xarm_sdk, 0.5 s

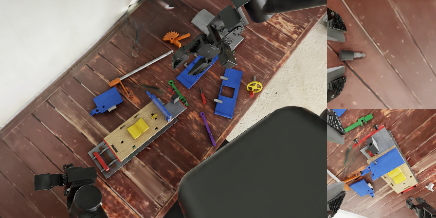R 363 -264 208, 21 64 -74, 59 52 61, 69. L 451 350 26, 35 43 -83, 77 -64 0, 46. Camera 180 48 953, 18 -20 -96, -75 -66 0
right.set_servo_cartesian([362.8, -263.8, 207.5, 140.5, -15.4, 144.0])
right.set_gripper_position(717)
left.set_servo_cartesian([451.1, 349.8, 26.1, -179.8, -33.6, 50.2])
left.set_gripper_position(475)

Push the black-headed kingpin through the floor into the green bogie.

right.set_servo_cartesian([363.0, -263.7, 207.6, 140.4, -15.5, 144.1])
right.set_gripper_position(723)
left.set_servo_cartesian([453.9, 350.2, 22.3, -180.2, -33.8, 50.6])
left.set_gripper_position(0)
